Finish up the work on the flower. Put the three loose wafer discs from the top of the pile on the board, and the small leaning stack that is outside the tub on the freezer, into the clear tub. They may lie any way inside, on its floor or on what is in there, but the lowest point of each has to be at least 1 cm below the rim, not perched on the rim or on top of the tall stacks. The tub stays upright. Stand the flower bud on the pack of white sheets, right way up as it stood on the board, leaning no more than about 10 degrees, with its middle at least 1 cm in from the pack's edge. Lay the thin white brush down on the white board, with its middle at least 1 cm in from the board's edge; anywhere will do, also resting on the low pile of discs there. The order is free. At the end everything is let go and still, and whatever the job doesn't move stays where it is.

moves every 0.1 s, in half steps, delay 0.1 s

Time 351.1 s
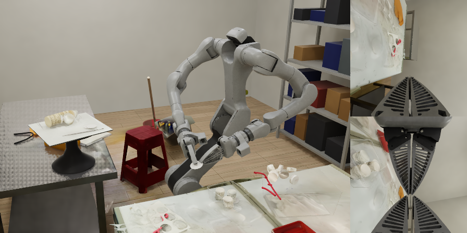C520 R524683601515513402476404484012e510637764 L529681604415529455476404484001e672621679

hold
R496500511
R494498523
R492498529
R493500531
R495502532
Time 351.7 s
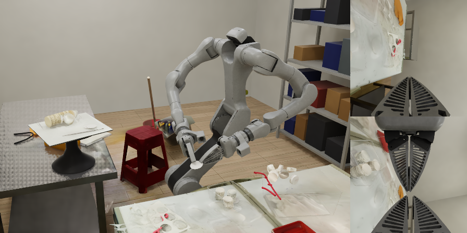C520 R522682605514513402476404484012e509636768 L529681604415529455476404484001e672621679

R495502532
R494502534
R498504523
R496504522
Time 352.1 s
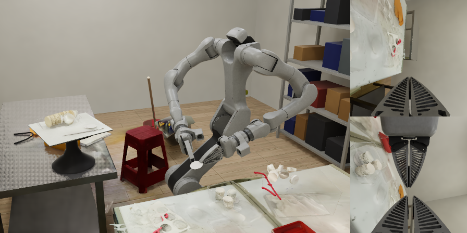C520 R520681611514513402476404484012e506635773 L529681604415529455476404484001e672621679

R495504526
R493504531
R495504532
R495502532
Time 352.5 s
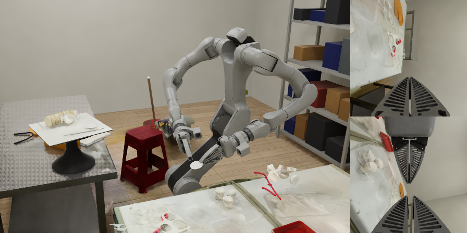C520 R518681615514513402476404484012e505634777 L529681604415529455476404484001e672621679

R495502532
R495502532
R501504522
R499504521
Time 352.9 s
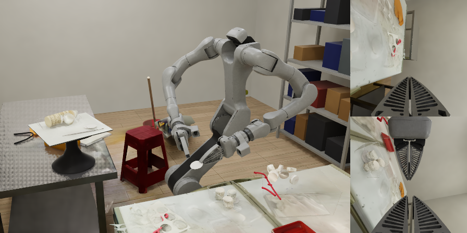C520 R515681620514513402476404484012e504633782 L529681604415529455476404484001e672621679

R500502525
R496502530
R495502532
R495502532
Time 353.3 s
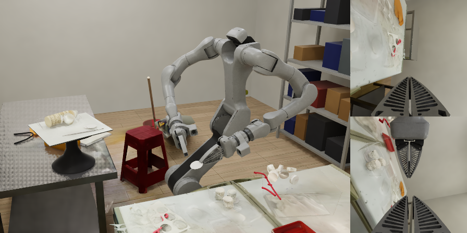C520 R513681625514513402476404484012e503631786 L529681604415529455476404484001e672621679

R495502532
R493502531
R499504521
R499504521
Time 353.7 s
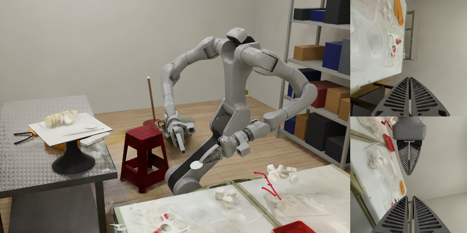C520 R510681630514513402476404484012e502630790 L529681604415529455476404484001e672621679

R500502525
R496502530
R495502532
R495502532
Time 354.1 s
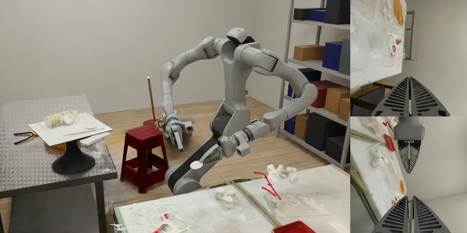C520 R508680634514513402476404484012e502628793 L529681604415529455476404484001e672621679

R495502532
R496502530
R499504521
R499504521
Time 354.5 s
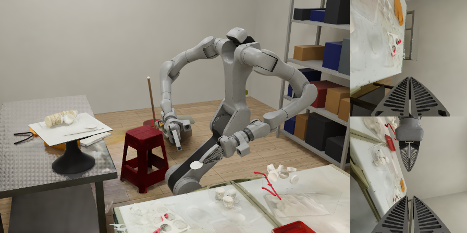C520 R506680639514513402476404484012e501626797 L529681604415529455476404484001e672621679

R497504527
R495502532
R496502530
R496502530
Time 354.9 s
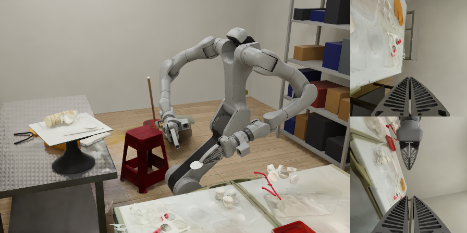C520 R503680644514513402477404484012e501625800 L529681604415529455476404484001e672621679

R495502532
R495502532
R499504521
R499504521
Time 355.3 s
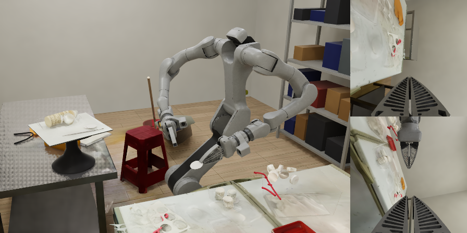C520 R501680648514513402477404484012e501623804 L529681604415529455476404484001e672621679

R497504527
R491504531
R491504531
R491504533
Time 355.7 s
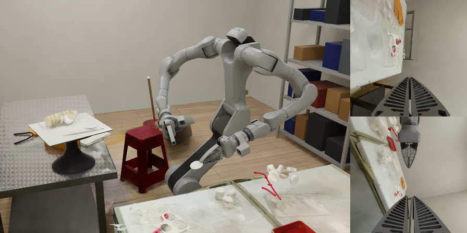C520 R499679653514513402476404484012e502622806 L529681604415529455476404484001e672621679

R491506531
R492506529
R496506522
R496504522
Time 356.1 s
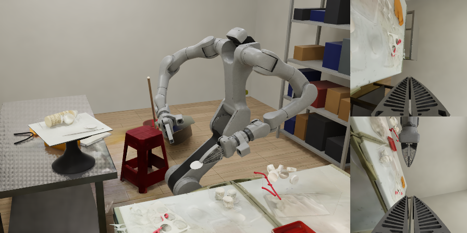C520 R497679658514513402477404484012e502621809 L529681604415529455476404484001e672621679

R496504522
R496506522
R497506520
R498506518
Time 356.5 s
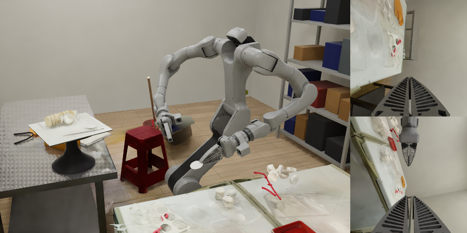C520 R495679661514513402477404484012e502620811 L529681604415529455476404484001e672621679

R498506516
R500506517
R501504515
R502504513
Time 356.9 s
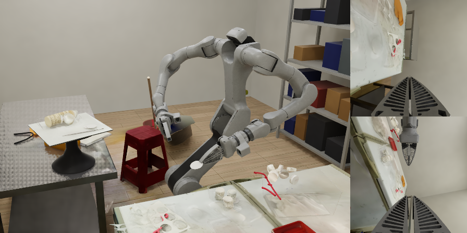C520 R494679663514513402477404484012e503619812 L529681604415529455476404484001e672621679

R502506513
R502506513
R502506511
R503506510
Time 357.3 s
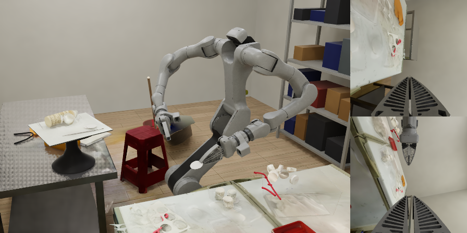C520 R493679664514513402477404484012e503619812 L529681604415529455476404484001e672621679

R503506510
R503506510
R503506510
R505506510
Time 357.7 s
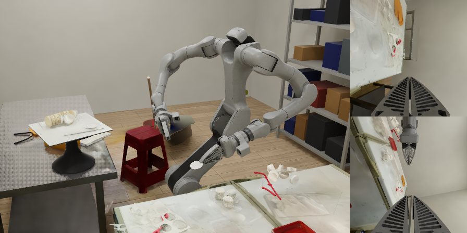C520 R492679665514513402477404484012e503618813 L529681604415529455476404484001e672621679

R505506510
R505504510
R505504510
R503504510
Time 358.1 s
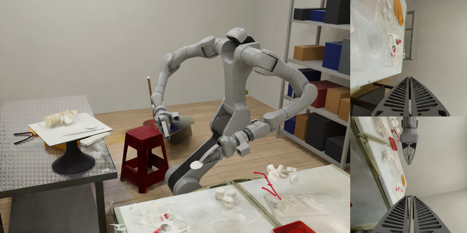C520 R492679666514513402477404484012e503618813 L529681604415529455476404484001e672621679

R506506508
R503506510
R503506510
R504506508
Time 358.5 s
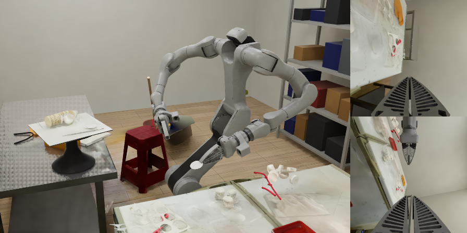C520 R491678667514513402477404484012e503618814 L529681604415529455476404484001e672621679

R507506505
R507506505
R507506505
R505502504
